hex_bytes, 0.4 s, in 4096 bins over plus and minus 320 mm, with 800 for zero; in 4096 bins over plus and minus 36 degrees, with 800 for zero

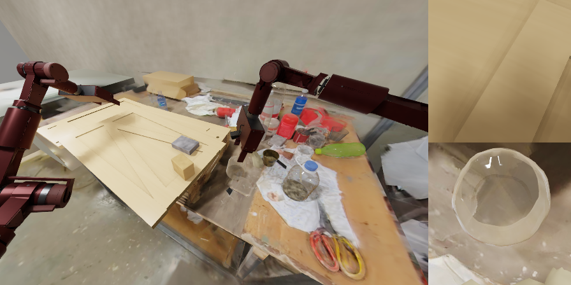R 102 388 412, -16 99 1, -1 -1 100, 90. L -549 307 687, 4 67 74, 100 1 -6, 91. Base. Camera 529, 0 64 77, 100 0 0

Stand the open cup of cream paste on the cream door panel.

64386E6EF743914BA21157FF7FF7FE80080080000A800800803
